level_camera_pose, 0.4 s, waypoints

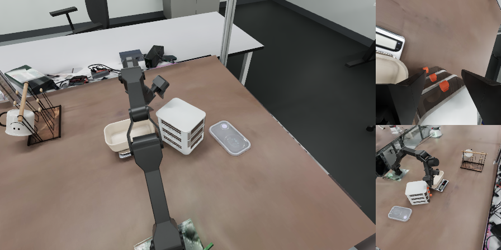R -133 589 655, 29 84 46, 65 -52 56, 59. Camera 736, 0 74 67, 100 0 0
R467647414529584546565448556059

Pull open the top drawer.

R470650413532585542565448555049
